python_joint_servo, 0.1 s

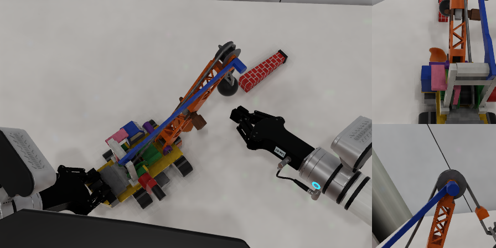R joints -4 96 56 68 -17 41 -111, 362 -137 138, 69 69 -22, 55 -70 -46, 7. L joints -2 -84 -47 -116 -42 41 185, 261 109 98, 36 -50 -79, -80 -60 2, 23. Camera 97 -34 756, 38 -2 -93, -4 -100 0
right.servo_j([-0.070, 1.669, 0.971, 1.192, -0.289, 0.717, -1.938])
right.gripper.move(0.007)
left.servo_j([-0.042, -1.459, -0.819, -2.031, -0.737, 0.711, 3.221])
left.gripper.move(0.023)

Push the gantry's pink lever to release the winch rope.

pass
